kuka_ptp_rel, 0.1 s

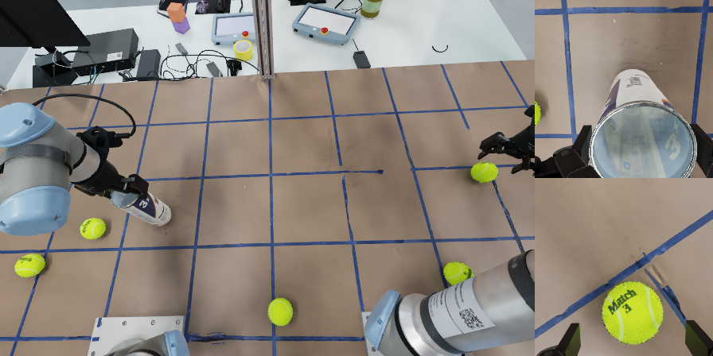R joints 46 -68 101 -125 -89 -10, 518 -684 81, 0 0 -100, -55 -83 0, 88. L joints -73 -80 -121 -69 90 16, 417 362 190, 0 0 -100, 1 -100 0, 80. Camera 183 -28 784, 41 4 -91, -2 -100 -6

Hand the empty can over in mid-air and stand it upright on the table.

R: PTP_REL {A1 -0.03, A2 0.57, A3 0.29, A4 -0.85, A5 0.00, A6 -0.04}
L: PTP_REL {A1 0.79, A2 1.06, A3 1.86, A4 -2.94, A5 -0.01, A6 0.76}
L: GRIP(87.6)
